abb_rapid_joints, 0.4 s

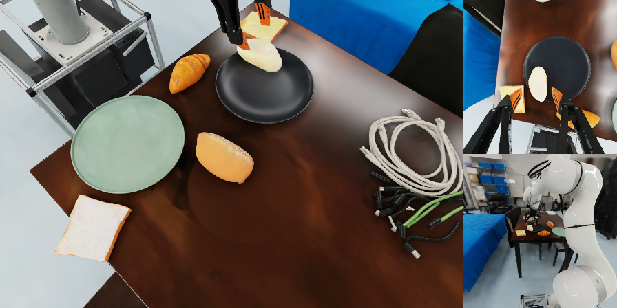R joints 14 -31 -86 7 -34 3, 717 208 88, 33 16 -93, 15 -98 -11, 89. Camera 1087 -282 633, -31 33 -89, 74 68 0
MoveAbsJ [14.3,-30.7,-85.7,7.2,-34.3,2.6], vmax, fine, tool0;
g_MoveTo 88.9;

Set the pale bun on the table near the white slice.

MoveAbsJ [14.5,-35.3,-86.2,7.8,-30.7,2.0], vmax, fine, tool0;
g_MoveTo 88.2;
